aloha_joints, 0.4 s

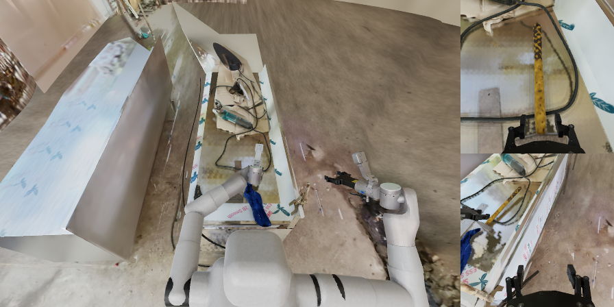R joints -16 79 43 -99 63 61 36, 460 -439 248, 74 32 -60, 37 -93 -4, 70. L joints -78 -1 76 -58 -112 33 60, 628 -93 74, 68 -15 -71, -19 -98 3, 47. Camera -52 77 1051, 63 -1 -78, -1 -100 1
[-1.369, -0.012, 1.319, -1.015, -1.960, 0.580, 1.043, 0.67, -0.288, 1.384, 0.754, -1.726, 1.095, 1.065, 0.636, 1.00]

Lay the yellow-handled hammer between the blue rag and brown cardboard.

[-1.397, 0.036, 1.264, -1.152, -2.039, 0.596, 1.168, 0.69, -0.288, 1.384, 0.754, -1.726, 1.095, 1.065, 0.636, 1.00]
